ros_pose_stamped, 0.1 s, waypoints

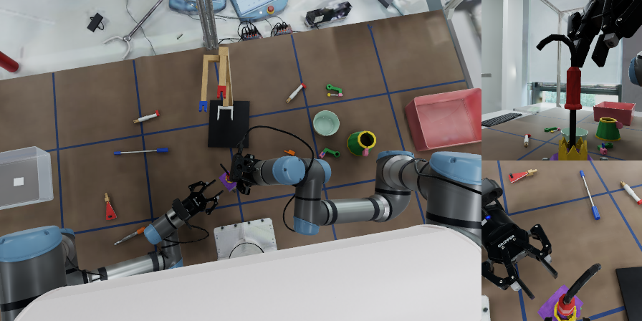R 293 -11 310, 16 47 -87, 95 -32 0, 31. L 276 70 196, 44 -90 1, -90 -44 2, 48. Camera 155 -8 1347, 18 -3 -98, -18 -98 -1
right_pose: {position: {x: 0.2929, y: -0.0108, z: 0.3097}, orientation: {x: -0.786, y: -0.562, z: -0.208, w: 0.151}}
right_gripper: {position: 0.0306}
left_pose: {position: {x: 0.2764, y: 0.0703, z: 0.1958}, orientation: {x: 0.601, y: -0.368, z: 0.600, w: 0.380}}
left_gripper: {position: 0.0481}

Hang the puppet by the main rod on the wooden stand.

right_pose: {position: {x: 0.2963, y: 0.0007, z: 0.2989}, orientation: {x: -0.785, y: -0.562, z: -0.210, w: 0.152}}
right_gripper: {position: 0.0311}
left_pose: {position: {x: 0.2757, y: 0.0705, z: 0.1959}, orientation: {x: 0.599, y: -0.369, z: 0.601, w: 0.380}}
left_gripper: {position: 0.0478}
